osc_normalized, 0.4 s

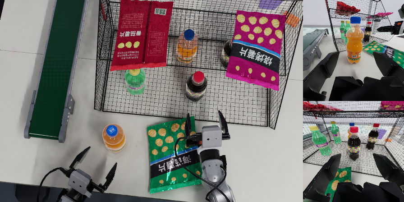R 396 -61 116, 93 34 -15, 34 -94 1, 78. L 220 177 83, 96 -28 -4, -28 -96 1, 81. Camera 31 -13 1328, 29 8 -95, 26 -97 0

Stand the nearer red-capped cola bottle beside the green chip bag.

[0.000, -0.001, 0.002, 0.000, 0.000, 0.000, -0.94, 0.000, 0.000, 0.000, 0.000, 0.000, 0.000, -0.99]
